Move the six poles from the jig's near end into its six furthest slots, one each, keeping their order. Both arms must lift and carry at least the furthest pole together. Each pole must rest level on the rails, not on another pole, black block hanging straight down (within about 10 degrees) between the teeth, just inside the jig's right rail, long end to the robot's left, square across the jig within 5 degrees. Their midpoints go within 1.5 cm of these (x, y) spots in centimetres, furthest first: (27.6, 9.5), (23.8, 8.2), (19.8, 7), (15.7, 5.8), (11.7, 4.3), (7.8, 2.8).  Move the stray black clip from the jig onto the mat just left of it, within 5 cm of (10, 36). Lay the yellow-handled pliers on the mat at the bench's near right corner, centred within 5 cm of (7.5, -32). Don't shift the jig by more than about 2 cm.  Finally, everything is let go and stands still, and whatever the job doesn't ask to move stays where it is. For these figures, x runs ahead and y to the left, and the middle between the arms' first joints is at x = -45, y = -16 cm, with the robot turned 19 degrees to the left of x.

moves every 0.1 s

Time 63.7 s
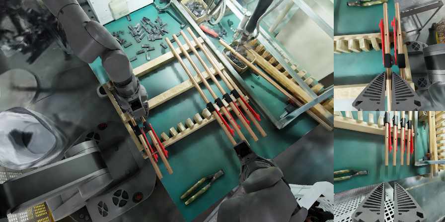C573 R570673254531593517582464545026e496576173 L475699303512597478409502458016e410579369

L501500499500500499493
L498500498499500501493
L498500498499500501495
L498500499499500500495
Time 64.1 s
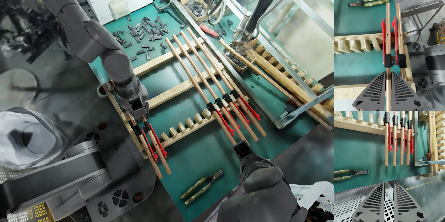C573 R570673254531593517582464545026e496576173 L475699303513597477409502458015e410578369

L498491499500500500506
L499482499
L508470501
L516463505
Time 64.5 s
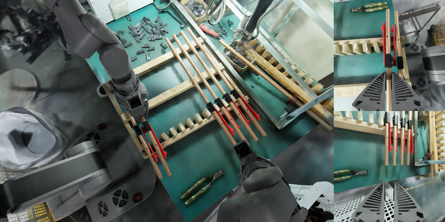C573 R570673254531593517582464545026e496576173 L476691302512596477409501458015e410575369

L541473513
L558488518501498499500
L570496519502497498500
L572498518502497498500
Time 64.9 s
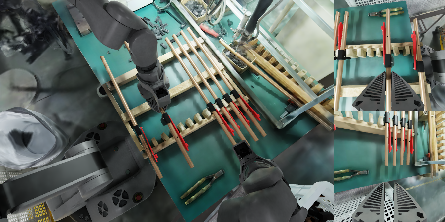C573 R570673254531593517582464545026e496576173 L494687308512597478410501456015e418570363

L573499517501498498500
L572500517501498498500
L561500514e533511464
L550501510501499499500e528513465
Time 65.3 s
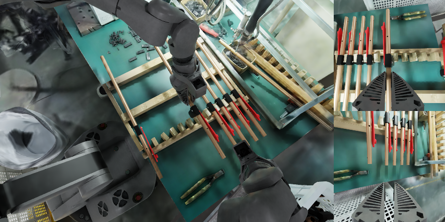C573 R570673254531593517582464545026e496576173 L523686316515597480412504453015e434572348

L531503505
L520502502
L510500502
L504500502
